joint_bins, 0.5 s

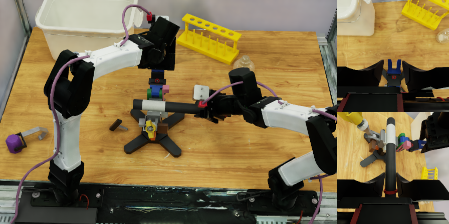R joints 34 65 29 5 -33 -52, 239 -64 139, 30 85 -42, 86 -6 50, 32. L joints -40 102 83 -27 -28 -26, 399 63 171, 76 -1 -65, -2 -100 -1, 58. Camera -668 0 1199, 64 2 -77, 3 -100 0

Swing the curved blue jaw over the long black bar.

128 128 128 128 128 128 0 128 128 128 128 129 128 167
